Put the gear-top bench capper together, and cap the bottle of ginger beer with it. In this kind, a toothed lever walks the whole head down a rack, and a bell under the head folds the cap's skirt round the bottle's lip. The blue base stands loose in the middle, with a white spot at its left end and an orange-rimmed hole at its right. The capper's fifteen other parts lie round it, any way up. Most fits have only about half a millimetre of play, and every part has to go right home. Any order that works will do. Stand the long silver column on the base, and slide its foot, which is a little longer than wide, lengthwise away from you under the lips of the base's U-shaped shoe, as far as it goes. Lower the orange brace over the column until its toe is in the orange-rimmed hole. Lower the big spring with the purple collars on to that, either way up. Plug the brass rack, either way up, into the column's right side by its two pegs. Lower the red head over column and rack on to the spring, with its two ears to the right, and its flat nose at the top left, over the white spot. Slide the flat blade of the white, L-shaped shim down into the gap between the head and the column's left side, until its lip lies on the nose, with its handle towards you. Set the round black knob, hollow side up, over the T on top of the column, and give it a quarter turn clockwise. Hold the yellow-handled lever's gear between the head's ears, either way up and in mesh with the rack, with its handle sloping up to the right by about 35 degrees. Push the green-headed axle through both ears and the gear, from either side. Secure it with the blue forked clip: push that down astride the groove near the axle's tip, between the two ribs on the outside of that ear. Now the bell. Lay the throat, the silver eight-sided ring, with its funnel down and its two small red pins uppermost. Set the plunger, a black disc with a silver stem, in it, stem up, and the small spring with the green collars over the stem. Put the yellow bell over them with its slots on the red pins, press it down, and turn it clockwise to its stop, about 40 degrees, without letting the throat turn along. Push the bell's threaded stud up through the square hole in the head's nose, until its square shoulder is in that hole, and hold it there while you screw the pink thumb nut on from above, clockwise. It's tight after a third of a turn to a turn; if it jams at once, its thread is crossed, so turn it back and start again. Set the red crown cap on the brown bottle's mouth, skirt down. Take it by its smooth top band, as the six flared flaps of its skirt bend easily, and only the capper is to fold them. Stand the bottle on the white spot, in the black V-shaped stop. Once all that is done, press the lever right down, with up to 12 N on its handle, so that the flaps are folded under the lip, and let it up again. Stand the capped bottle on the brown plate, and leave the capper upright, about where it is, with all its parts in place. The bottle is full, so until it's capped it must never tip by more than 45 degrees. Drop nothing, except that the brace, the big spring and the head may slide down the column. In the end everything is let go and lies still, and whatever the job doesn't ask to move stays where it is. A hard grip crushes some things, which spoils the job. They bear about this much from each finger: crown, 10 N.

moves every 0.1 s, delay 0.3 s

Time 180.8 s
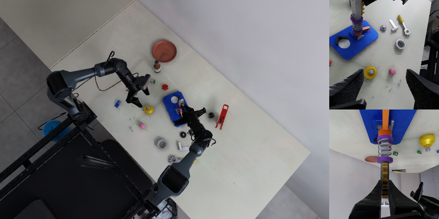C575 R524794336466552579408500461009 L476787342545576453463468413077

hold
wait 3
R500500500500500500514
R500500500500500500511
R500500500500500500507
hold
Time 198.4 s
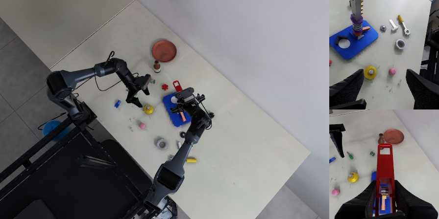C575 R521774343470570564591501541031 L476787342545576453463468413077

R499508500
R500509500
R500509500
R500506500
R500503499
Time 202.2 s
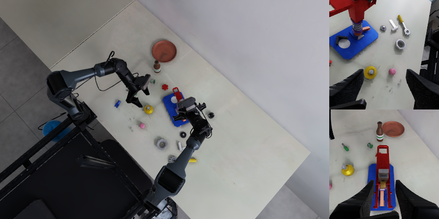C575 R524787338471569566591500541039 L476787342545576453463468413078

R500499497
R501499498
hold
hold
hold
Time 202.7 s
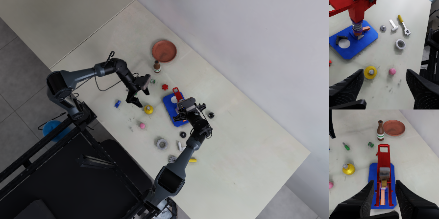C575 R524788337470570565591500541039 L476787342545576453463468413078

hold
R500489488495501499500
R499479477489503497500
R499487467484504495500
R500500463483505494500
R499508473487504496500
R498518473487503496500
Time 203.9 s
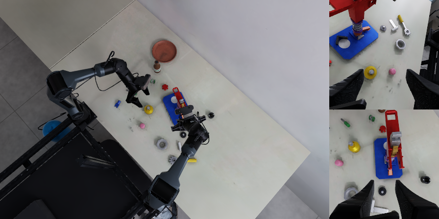C575 R524789318481588544594504533039 L476787342545576453463468413078

R499529475488504495500
R500531474488504494500
R501529476489503495500
R501530476489503495500
R501530477489503495500
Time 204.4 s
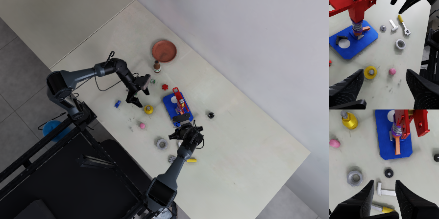C575 R523800305486595527596506527039 L476787342545576453463468413078

R500530479489503495500
R500521487493502496500
R500519489494501497500
R500519490494501497500
R500519490494501498500
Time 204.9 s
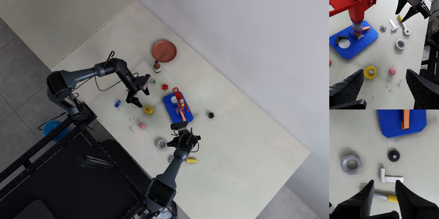C575 R522811294493599511598505521039 L476787342545576453463468413078

R500518491495501498500
R500515493496500498500
R500513495496500498500
R500512496497500499500
R499512496497500499500
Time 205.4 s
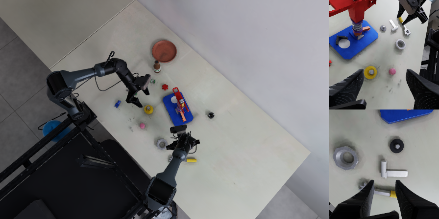C575 R522816289496600503598503518039 L476787342545576453463468413078

R499512495497500499500
R499511496497499499500
R499509498
R500507500
R500506501
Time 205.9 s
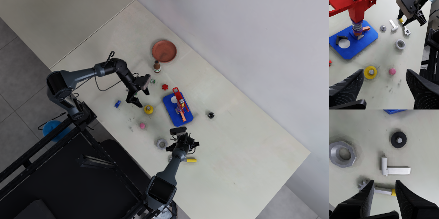C575 R522819287497600499599503517039 L476787342545576453463468413078

R499506502
R499506502
R499506502
R500504501
R500503500
hold
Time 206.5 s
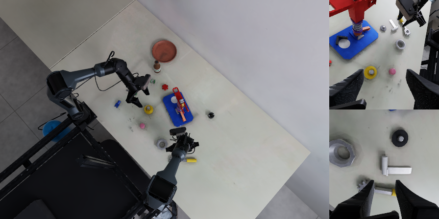C575 R522820286498600498598503517039 L476787342545576453463468413078

hold
hold
hold
hold
R500509501500500500491
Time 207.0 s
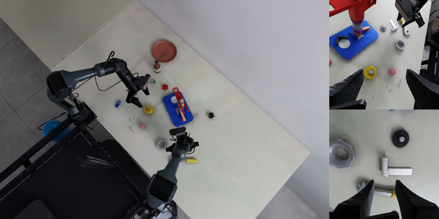C575 R522821286498600498598502518039 L476787342545576453463468413078

R500516501501500500491
R500519501
R501517501
R501512502
R501510501
R500509501
R500508500
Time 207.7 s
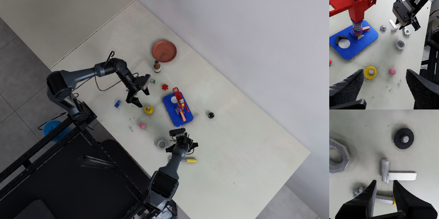C575 R522827286498600498598502518030 L476787342545576453463468413078

R500507501
R500507501
R500507501
R500505500
R500502500
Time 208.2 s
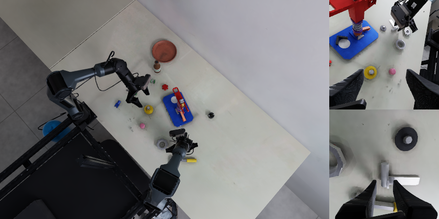C575 R522831287498600498598502518030 L476787342545576453463468413078

hold
hold
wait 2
R499501500500500500471
R499500500500500500471
R499500499500500500486
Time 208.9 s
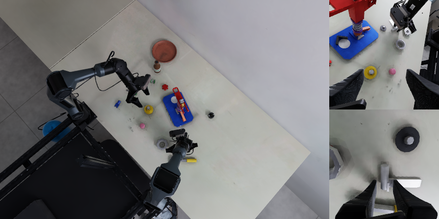C575 R522832287498600499598502518030 L476787342545576453463468413078

R499500499500500500488
R499500499500500500488
R500500499500500500488
R500496499
R499491498
R499478498
R500466500
R501471501
R502481504
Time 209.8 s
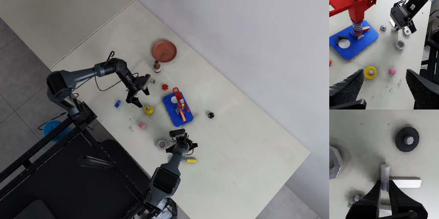C575 R522831287498600499598502518014 L476787342545576453463468413078

R503489505
R503492505
R503492506
R503492506
R502494505
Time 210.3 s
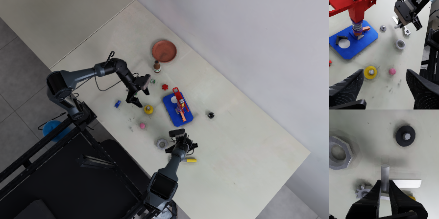C575 R522826285498600498598503518014 L476787342545576453463468413078

R501496503
R500498501
hold
hold
hold
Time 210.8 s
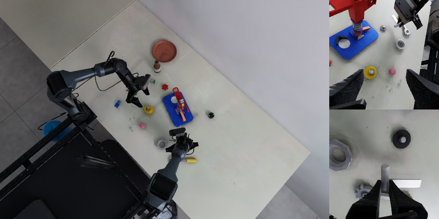C575 R522824287499600499598502518014 L476787342545576453463468413078

R492489505503494499490 L504504507505493500494
R483478510507487498490 L509507513509487500494
R476470513509483498490 L512507519513482499491
R474469513509481499490 L512508519514480498494
R472470513509481499490 L512505519513480496491
R472469514509481499490 L512502519513480494493
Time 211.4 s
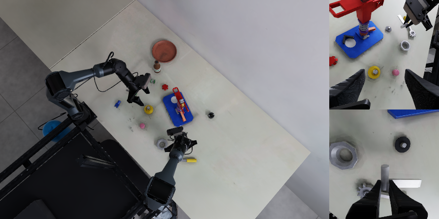C575 R520819289501600504596498526014 L478788345549578461470473408071

R473468514509481499490 L513498517512481491491
R473468514509482499490 L513494516511481489494
R473468514510482499490 L512490513510483486491
R472468515510481499490 L512487511509484484493
R472468516510481499490 L511483505508486481491
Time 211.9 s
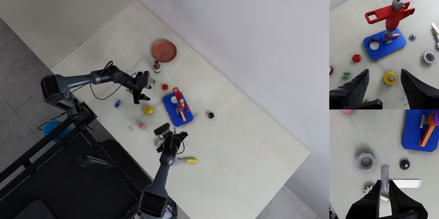C575 R509805295500598517585490552014 L483788352561579491495492400057

R472467515510481499490 L511480501507488479494
R473468515510481499490 L509478495504491477491
R473468515509481499490 L508476490502494476493
R472467515509481499490 L505476482500497475490
R472467514510481499490 L503476477497500474493
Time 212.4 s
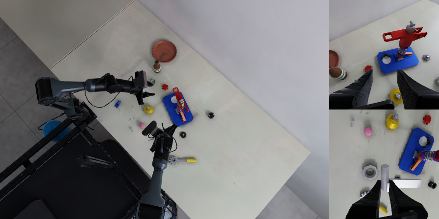C575 R498792300496595530567480571014 L487783355577563513515501401043

R480478509507487500490 L499478470495504475493
R489489505504494501490 L497479464494507476500
R495497502 L493483458492510478500
R498499501 L489486456490512479500
R498500501 L492491468493510486500
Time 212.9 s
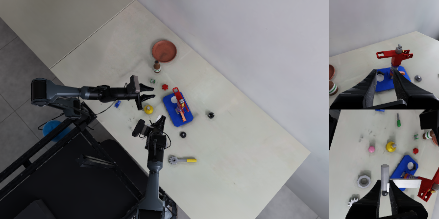C575 R488780306490591540547469583014 L488775347592536514518493402029

R498499502 L489494468492511488500
R499500502 L486497463491513489500
L487498468492511491500
L485500467491512493500
L484502468491512494500
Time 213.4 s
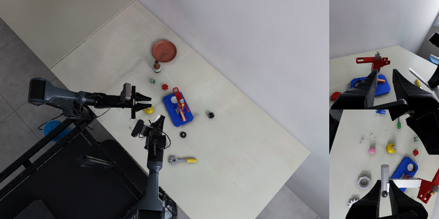C575 R488779306489591540547470583014 L484772334599516500503480402028

L483504467490513495500
L488502476494509496500
L490503480495508497500
L491505482495508499500
L490507483495507500500
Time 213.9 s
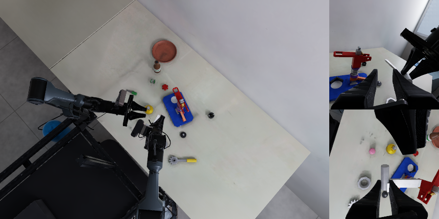C575 R487779306488591540547470583014 L479773322598507484487468406028

L491508484496507500500
L492508486497506500500
L493507487497506500500
L493506487497506500500
L493506487497505500500
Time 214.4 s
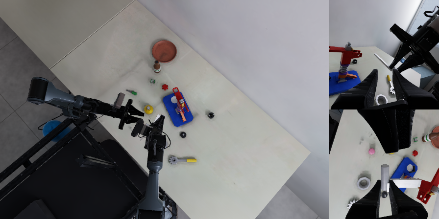C575 R488779306488591540547469583014 L476774317597505477480462409028

L493506488497505500500
L494506491498504500500
L496504494499503500500
L497504495
L497503495
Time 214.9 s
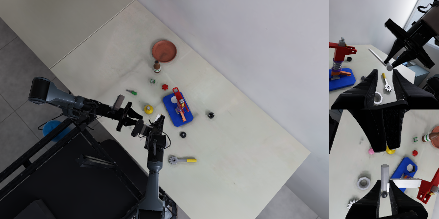C575 R488779306488591540547469583014 L474775314596504472476459412028

L497503496
L497503496
L498503496
L499502497
L499501498
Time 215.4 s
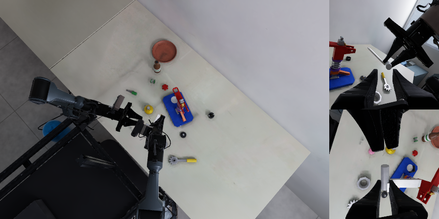C575 R488779306488591540547469583014 L473776314596503471475459412028

hold
hold
hold
hold
L508500497499501500500
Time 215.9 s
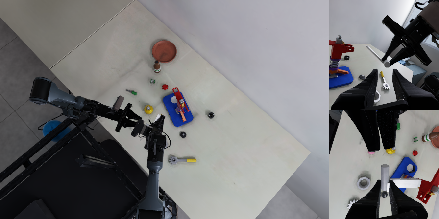C575 R488779306488591540547469583014 L473776313595503470474459413028

L514500494
L518498492499502499500
L517494492499502497500
L513493494499502497500
L511493496
L511494497
L511494498
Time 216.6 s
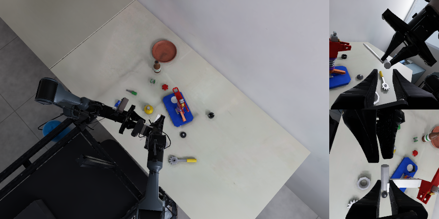C575 R488779306488591540547469583014 L477778310595504468473458414028

L511494498
L511494497
L510495497
L507495498
L505495499
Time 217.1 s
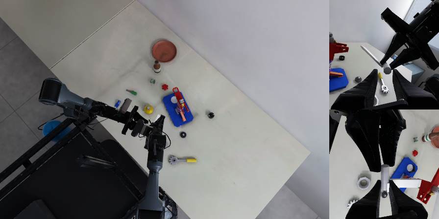C575 R488779306488591540547469583014 L481778309594504467471458414028

L504495500
L504495501
L504495501
L504494501
L503496501
L502498501
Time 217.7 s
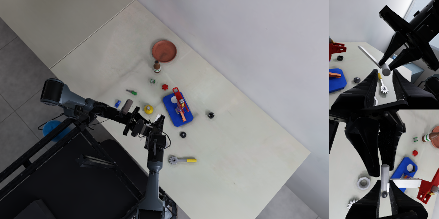C575 R488779306488591540547469583014 L482778308594504466471458414028

hold
hold
hold
L501500501500499500472
L500500501500499500472
L500500501500500500487
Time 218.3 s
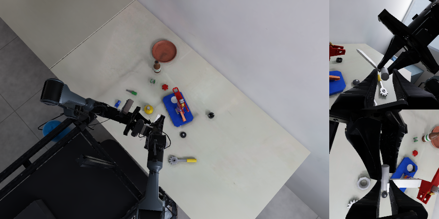C575 R488779306488591540547469583014 L483776308594502466470458414028

L500500500500500500488
L500500500500500500488
L500500500500500500488
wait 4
R500500499499500500514
R500500499499500500513
R500500499500500500509
hold
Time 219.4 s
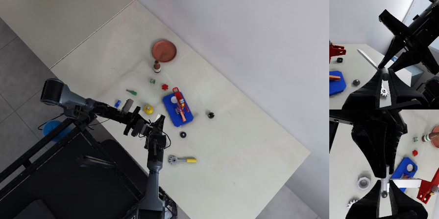C575 R488779306488591540547469583015 L483776308594502467471458414013

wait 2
R501489495
R502479490
R503471486
R504467484502500499500
R503477488
